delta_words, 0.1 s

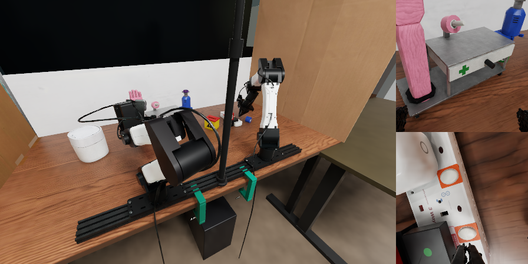R 292 466 1012, -28 93 23, 95 25 18, 0. L -231 314 633, 0 21 98, 100 -1 1, 76. Camera 528, 0 51 86, 100 0 0

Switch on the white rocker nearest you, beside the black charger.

R right 1 down 1 near 1 tipaway 0 L right 5 down 2 near 1 cw 1 open 1
